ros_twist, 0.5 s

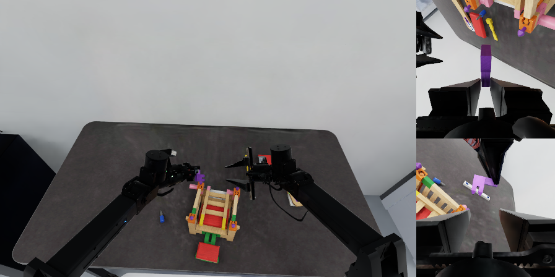R 349 -23 245, 18 92 -34, 74 10 67, 40. L 366 89 237, 60 -65 -47, 29 72 -63, 12. Camera -55 41 886, 66 1 -75, 4 -100 2

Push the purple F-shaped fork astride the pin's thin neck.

right_twist: {linear: {x: 0.019, y: -0.110, z: -0.013}, angular: {x: -0.33, y: -0.19, z: -0.25}}
right_gripper: {position: 0.041}
left_twist: {linear: {x: 0.018, y: -0.021, z: -0.036}, angular: {x: 0.38, y: 0.22, z: 0.00}}
left_gripper: {position: 0.000}
